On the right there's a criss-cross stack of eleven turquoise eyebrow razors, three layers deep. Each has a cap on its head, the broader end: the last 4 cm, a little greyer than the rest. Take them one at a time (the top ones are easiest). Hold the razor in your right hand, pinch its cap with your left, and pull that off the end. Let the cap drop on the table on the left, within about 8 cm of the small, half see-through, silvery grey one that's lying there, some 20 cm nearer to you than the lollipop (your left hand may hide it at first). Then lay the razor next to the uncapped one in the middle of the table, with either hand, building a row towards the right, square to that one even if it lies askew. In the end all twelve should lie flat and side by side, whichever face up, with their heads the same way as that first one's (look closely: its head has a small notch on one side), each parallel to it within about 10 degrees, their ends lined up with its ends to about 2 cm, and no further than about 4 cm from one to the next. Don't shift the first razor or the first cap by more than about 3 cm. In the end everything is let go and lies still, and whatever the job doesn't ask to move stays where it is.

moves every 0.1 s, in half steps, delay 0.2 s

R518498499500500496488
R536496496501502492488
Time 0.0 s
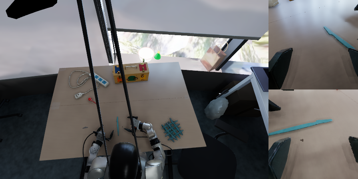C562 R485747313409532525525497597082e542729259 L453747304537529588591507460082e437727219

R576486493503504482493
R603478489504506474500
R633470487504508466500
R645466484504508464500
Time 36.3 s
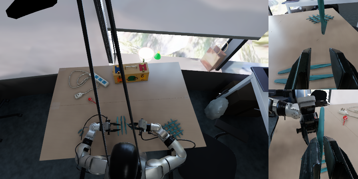C562 R490715302401509511511503599008e564707261 L479735302599512503502509400027e422723257

R492490499504496504492 L514498497502508498500
R498494496 L508496497
R496492496 L508492497
R498492496 L508492497
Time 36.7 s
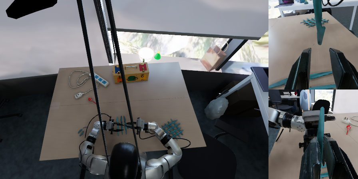C562 R486714302400502508508502600008e561711263 L483736302599509497496507400027e425725260

R498492496 L508492497
R498494496 L506492498
R498494496 L504496498
hold
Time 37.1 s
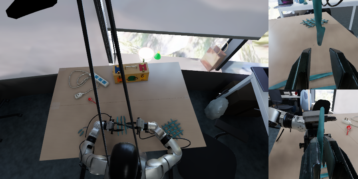C562 R486713302400502507507501600008e561711263 L483735302599509496495508400027e426725261

hold
hold
hold
hold
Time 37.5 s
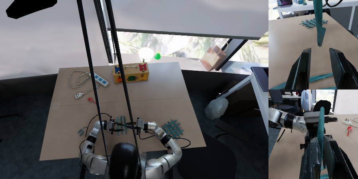C562 R486713301400501507507501600008e561711263 L484735302599509495494509401027e426725261

L510500499
L520502497498498498500
L534506494
L542508495
L538510495
L532508496
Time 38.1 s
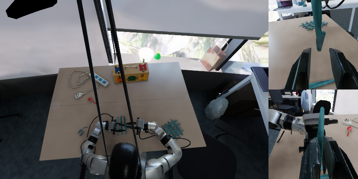C562 R486713302400501507507500600008e561711263 L488735301600507495495508401027e427726261

L522506498
L516504499
L508502499500500500473
L504502498500500500473
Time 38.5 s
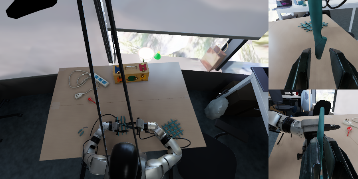C562 R486713301400501507507500600008e561711263 L493736300600508495495508400027e429727261

L502502500500500500486
L502502498500500500491
L502502498500500500491
L502502498500502500491
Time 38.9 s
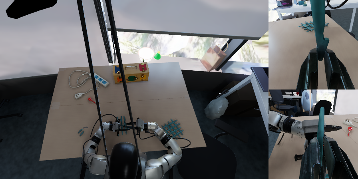C562 R486713301400501506506500600008e561710263 L494736301600507496495508400009e429728261

R498498502 L502506498
R498494502 L502508498
R496484500 L504518500
R494474500 L506526500
R492466501 L508536497
R492470501 L508534497
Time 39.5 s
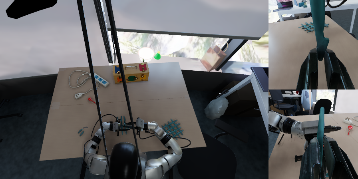C562 R486711301400502506506501600008e561709264 L494738301600507496495508400009e431729262

R496490500501494490492 L486520501
R500508500503488480492 L466506502500498504491
R504534502511476457492 L424498503499486514491
R510558503518466437492 L390496506498474524491
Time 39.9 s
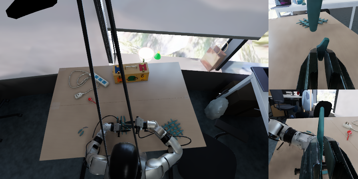C562 R484707302400504504504498600008e561707267 L494742300600508495494508401009e431729261

R515576507529456422492 L364496505496462536491
R519588509534450413492 L354494510495454544491
R521594509542444415492 L346494511491448549491
R525596510547440419492 L347492515489446549491
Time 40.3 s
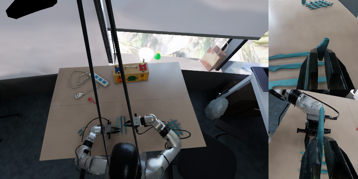C562 R485714301409539484477486596008e557699275 L474745299596527509508504400009e420721252

R527596510549432428492 L345492517485446549491
R527594512552426434492 L343492521483448549491
R529588514550418442492 L339492521479448548491
R529584516549412449492 L333494521477446546491
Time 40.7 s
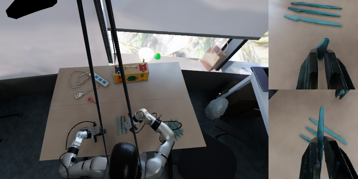C562 R486729301446580472433480572008e546694284 L446747298575558530537500407009e411704242

R529580516545408455492 L331496520471444546491
R529578516543408459492e439490514 L329500516467444544491
R527572514534426470492e454492507 L340508509465450539491
R523570510527446478492 L350518500462452533491
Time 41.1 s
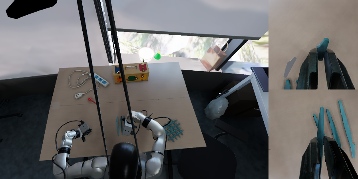C562 R489743302485597479403490520008e534694288 L419748300545582536563500422009e409694243

R519558509513474487492 L393536487469466520491
R513542509507490491492 L426550473475478516491
R511524509504500496492 L457544463481488509491
R509512507 L473514480491492509491
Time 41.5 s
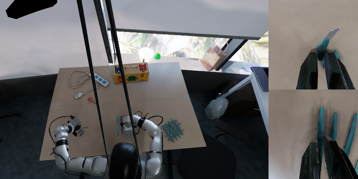C562 R491753303501599490401499488008e528694289 L400750304526591531578500437009e410693252

R508506505502500498514 L479498491496494506491
R508504505502502496510 L484496495498496506491
R508504505502502496507 L484492499500496506491
R506500504 L484494499500496506491
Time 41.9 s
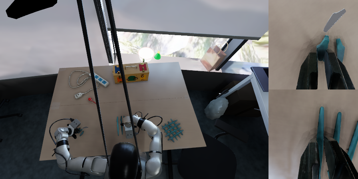C562 R491755304501600491401500488014e528695289 L397754300524594526579497439009e410696252

R504486504 L486492501
R504470502 L490492503
R540458501506518500500 L494496502
R574454501512534501500 L496498502
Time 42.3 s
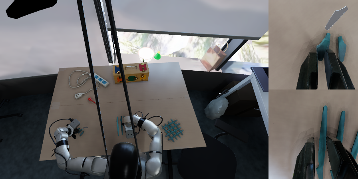C562 R492754304502600491401501489018e530695289 L396754300522594526580498440009e410695252

R614464498518552501500e624454463
R626476491520556501500e622458443
R636486491522560497500
R638490495524562494500
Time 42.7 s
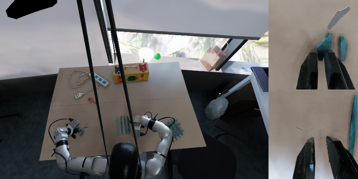C562 R510747306502600499401502513018e545689284 L396753300521594526580499440009e410695252

R640492498523562490500
R642490502521562489500
R645490504521562487500
R649490506519564485500
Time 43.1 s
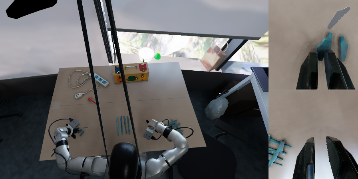C562 R536745304509599510415502552018e562683270 L396753300521594526580499440009e410695252

R639492505515560483500
R631492507513556483500
R596494503509542485500
R572496503507530489500
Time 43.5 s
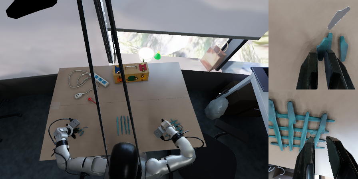C562 R561743305522596514441502580018e567680260 L396753300521594526580499440009e410695252

R540498501504516494500
R524500498502508496500
R510500497
R508500497
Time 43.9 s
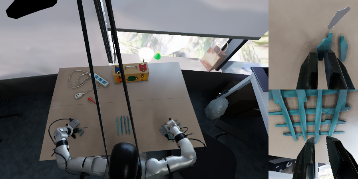C562 R571743306530595514454501589018e568680259 L396753300521594526580499440009e410695252

R506500500
R506500498
R506500500
hold
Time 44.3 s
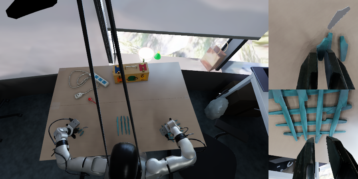C562 R572743305530594514455501589018e568680259 L396753300521594526580499440009e410695252

hold
hold
hold
hold
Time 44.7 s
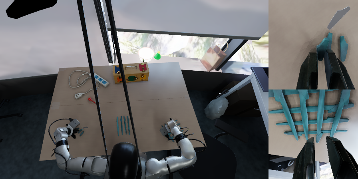C562 R573743305531594514455502589018e568681259 L396753300521594526580499440009e410695252

R498516502500500500506 L500500500500500500519
R498534504500500500506 L500500500500500500519
R500552504 L500500500500500500514
R502562504
R504552504
R506538504
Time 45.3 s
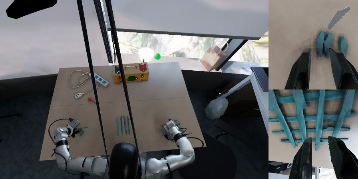C562 R572751306530595513455502589023e567684261 L396753300521594526580499440026e410695252

R506518502
R504508500
R502508496498500500477
R500508494498498500477
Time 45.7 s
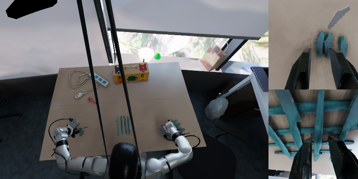C562 R572755307531594514455501590023e567686263 L396753300521594526580499440026e410695252

R501506490496500500490
R501506490496500500491
R501506490496500500491
R501506490496500500491
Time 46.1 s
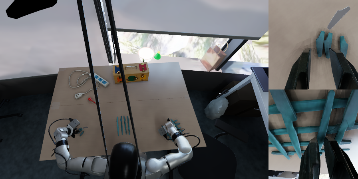C562 R572755308530594516455499589009e567686263 L396753300521594526580499440026e410694252

R501490492 L502486500
R501474492 L504472500500502498500
R470446494491506513491 L542460503511514487500
R434422505492510527491 L579454509522524476500
R392420503485516545492 L623456518534538464500
R366428499482520557492 L651448540547544455500
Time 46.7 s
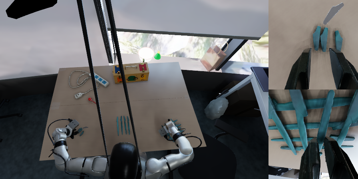C562 R571750305528595510457503590009e567684262 L397751296523595523578497438026e410691251

R350436498480524565492 L661450539549548449500
R346440499483528567492 L656460521538546447500
R344440499485528569492 L655468509528548446500
R344438499487528571492 L654478495520546446500
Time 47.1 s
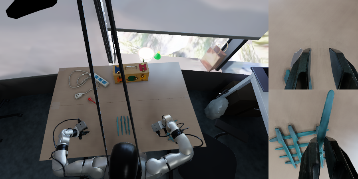C562 R549739304497600496468503595009e566681265 L421744300552579534559496419026e409690246

R344436499491528573492 L654484489512546445500
R344434499495528573492 L652486488506546443500
R345434497497528572492 L652488488502548444500
R345434497497526572492 L647492484496548446500
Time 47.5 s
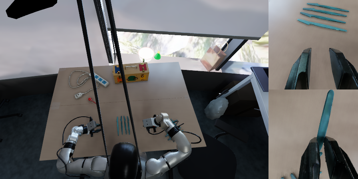C562 R523731303457590491485503599009e564682268 L448738304582551526533495406026e411700249

R357438496501524566492 L633492485495542454500
R371440497502522560492 L617492488493538460500
R408450498505516544492e491536513 L583494488494528470500
R434460501506512532492e491530511 L560496492495520478500
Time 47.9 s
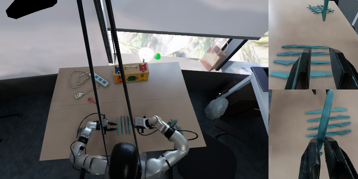C562 R498724301424565498500503600009e563686270 L473736303598521502504490401026e418716259

R466468504507506516492 L530498492497510488500
R482474505507502508492 L518494495499506492500
R492482505504500504492 L510492493502504496500
R492482503504500504492 L510490493502504496500
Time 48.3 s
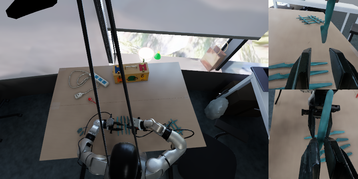C562 R488720301415553504507503600009e562690272 L482736303599511492494487401026e424721264

R494484504504500504492 L510490493502504496500
R494484504506500504492 L510490495502504496500
R494488502 L508492497
R496490500 L506494498
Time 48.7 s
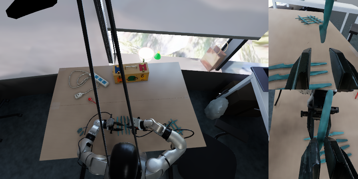C562 R487719301415552504507503600009e561690272 L483736302599510491493487401026e424721264

R498494500 L504496498
L502496500
hold
hold
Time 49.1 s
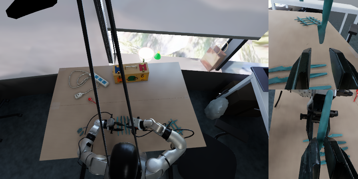C562 R487718301414551505506501600009e561690272 L483735302599509490492488401026e424721264

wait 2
L512500497
L522500495498502498500
L536500492496502498500
L541502491494502500500
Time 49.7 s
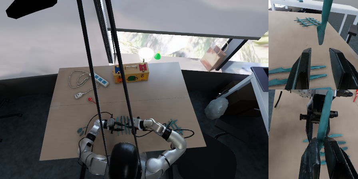C562 R487718301414551505507501600009e561690272 L484735301599508490491487401026e424722264

L539502491
L532504492
L522506495
L516506497
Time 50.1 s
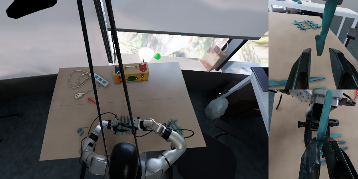C562 R487718301414551505507501600009e561690272 L491734300599507489490484402026e426723265

L510504499502500502473
L504502500502500502473
L502502498500500502487
L502502498500500502491
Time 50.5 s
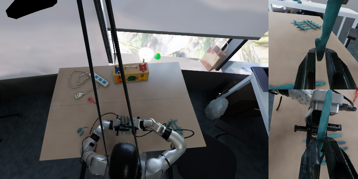C562 R487718301414551505507501600009e561690272 L494735300599507489490484402012e427724265

L500502498500500500491
L500502498502502500491
R498498500 L500506498
R498494500 L502510498
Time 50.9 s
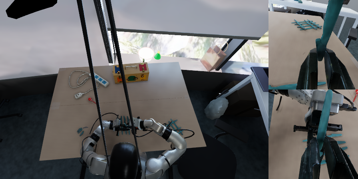C562 R487718301414551505507501600009e562690272 L494735300599507490491484402010e427724265

R496484500 L504518498
R494476502 L506528498
R490468503 L508536497
R492470503 L508534495
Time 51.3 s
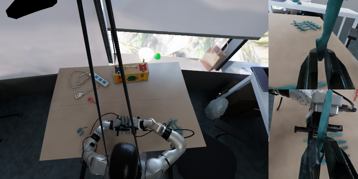C562 R487717301415552505507501600009e561689272 L494736300599507489490485402010e428725265

R496486500502492494492 L490522499
R502506504503486486492 L472510500
R513534507514470465492 L434502501501490514491
R521550513521458450492 L404498503503480522491
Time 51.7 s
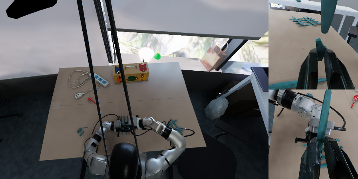C562 R485712302415552504503499600009e559686274 L494740299599507488489485402010e429726264

R529566518534446438492 L379498496504468536491
R534574522542438435492 L371498497507460544491
R536578522548432435492 L363500495504456552491
R538580523552428436492 L366496499504454552491
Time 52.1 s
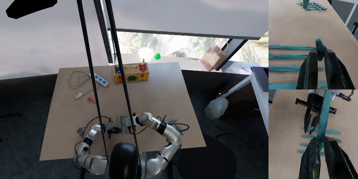C562 R486719303433573491472486595009e553684280 L476743297597526500505484401010e419717256

R540580525552424442492 L364496503500452552491
R542578527552420446492 L364494509498452552491
R542574527549416449492 L363490515496452554491
R540568527549414449492 L359488520494452555491
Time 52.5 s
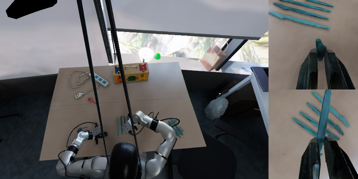C562 R491732306466594494428478566009e545683285 L450747292578559521536485408010e410697244

R538568525549416453492 L355490522488452555491
R536570526549416459492e486522507 L349496516480450556491
R527566520538436469492e494530502 L356512504473452548491
R521564513527456480492 L367520497473456542491
